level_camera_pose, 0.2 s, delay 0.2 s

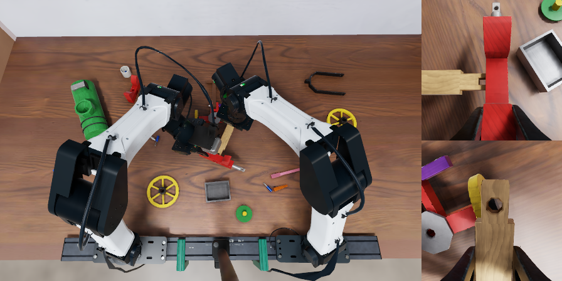R 69 716 322, -3 98 19, 91 11 -41, 24. L -16 677 211, 55 80 -26, -40 -2 -92, 20. Camera 794, 0 94 34, 100 0 0
R517679330497598519591511459024 L496669303555580474460498408020

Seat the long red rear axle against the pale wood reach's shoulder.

R515678325498598518590510458021 L496669303555580476461499408005
